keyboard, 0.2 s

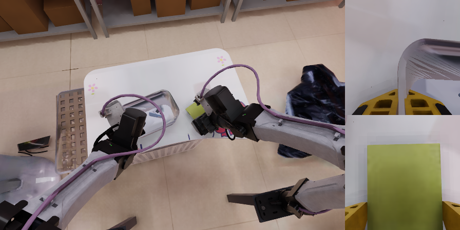R 118 682 256, -29 87 39, 79 -1 61, 74. L -161 665 227, -23 73 65, 87 -14 47, 2. Camera 714, 0 93 36, 100 0 0

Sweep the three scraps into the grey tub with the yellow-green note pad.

R> f6 x41 L> x2
